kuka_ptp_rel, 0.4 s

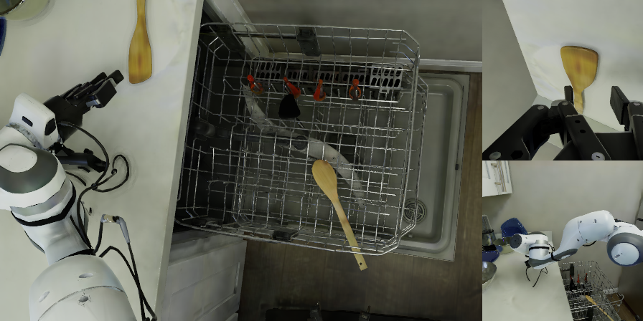R joints 47 50 0 -65 -58 119 69, 687 484 59, 70 -35 -63, 7 90 -42, 43. Camera 455 0 856, 8 25 -96, 3 -97 -25

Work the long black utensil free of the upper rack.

PTP_REL {A1 0.14, A2 -1.05, A3 0.23, A4 -0.46, A5 -0.15, A6 -0.45, A7 -0.22}
GRIP(42.5)
